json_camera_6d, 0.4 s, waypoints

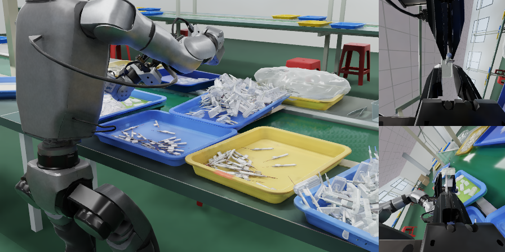R -69 -203 1236, -73 -6 68, 54 56 63, 3. L -81 -226 1266, 70 -70 12, 47 58 67, 20. Camera 395, 0 -95 -32
{"right": {"position": [-0.069, -0.203, 1.236], "rotation": [0.423, -0.824, 0.377, 0.537, 0.563, 0.629], "gripper": 0.003}, "left": {"position": [-0.081, -0.226, 1.266], "rotation": [0.535, 0.417, -0.735, 0.467, 0.580, 0.668], "gripper": 0.020}}

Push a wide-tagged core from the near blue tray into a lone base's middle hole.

{"right": {"position": [-0.066, -0.208, 1.241], "rotation": [0.426, -0.826, 0.369, 0.539, 0.559, 0.630], "gripper": 0.000}, "left": {"position": [-0.081, -0.226, 1.267], "rotation": [0.536, 0.417, -0.733, 0.465, 0.579, 0.670], "gripper": 0.000}}
